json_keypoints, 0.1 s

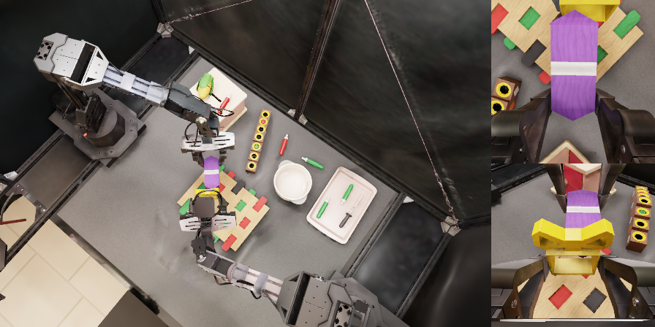R 25 40 113, 64 58 -51, 67 -74 -1, 48. L 110 98 110, -20 -18 -96, -67 74 0, 42. Camera -63 -174 1107, 22 18 -96, 61 -79 -1
{"right": {"points": [-51.2, -29.6, 174.6, 2.2, 65.0, 113.2, 48.0, 14.2, 112.9]}, "left": {"points": [133.1, 118.9, 225.3, 88.9, 120.6, 109.6, 130.3, 74.5, 109.7]}}

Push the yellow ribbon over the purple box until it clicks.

{"right": {"points": [-44.4, -29.4, 172.1, 23.9, 48.6, 110.3, 41.4, 28.8, 110.3]}, "left": {"points": [131.3, 115.6, 230.4, 101.4, 100.9, 114.7, 114.6, 85.9, 114.9]}}
